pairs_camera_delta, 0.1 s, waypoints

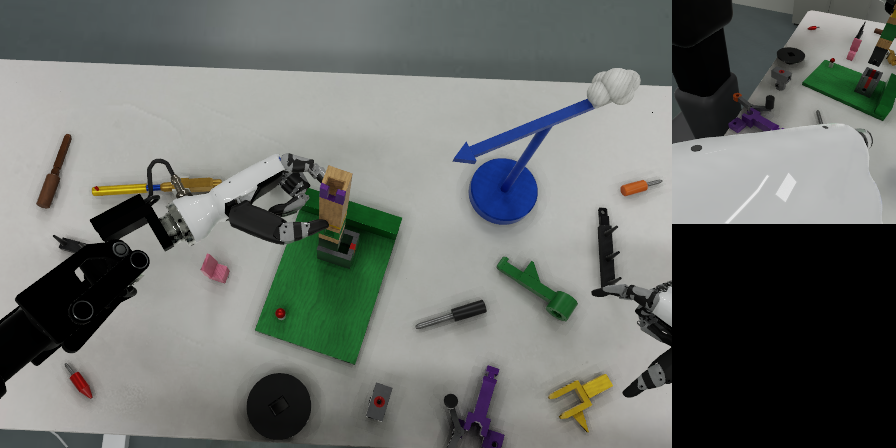R 315 133 798, -86 32 41, -25 -95 21, 95, tips -42 98 188, -33 204 188, -48 131 147, -67 136 137, -87 143 129. L -8 -16 793, 94 29 -19, 33 -90 28, 26, tips 17 110 196, 17 171 199, 28 130 154, 49 134 148, 71 139 144. Camera 956, 0 -30 -96

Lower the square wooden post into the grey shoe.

L: position x=+5 y=+1 z=+14 rotation rx=-0.7 ry=+1.9 rz=-0.6 grip=-26 index index_x=+0 index_y=+0 index_z=+0
